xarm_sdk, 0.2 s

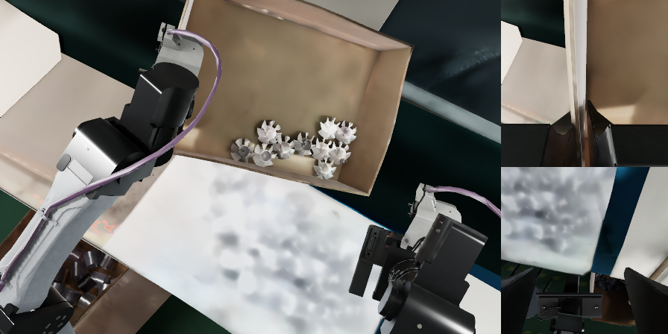R 276 -271 325, 51 -1 -86, 0 -100 1, 87. L 427 158 393, 83 30 -48, 17 -94 -29, 6. Camera 68 -115 1050, 40 14 -91, 33 -94 0
right.set_servo_cartesian([275.8, -271.3, 325.5, 179.3, -30.6, 0.5])
right.set_gripper_position(850)
left.set_servo_cartesian([427.2, 157.7, 392.8, -148.5, -56.0, -16.6])
left.set_gripper_position(60)

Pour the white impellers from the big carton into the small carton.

right.set_servo_cartesian([275.9, -271.3, 325.6, 179.3, -30.6, 0.5])
left.set_servo_cartesian([452.5, 208.7, 430.9, -122.2, -58.6, -33.4])
left.set_gripper_position(0)
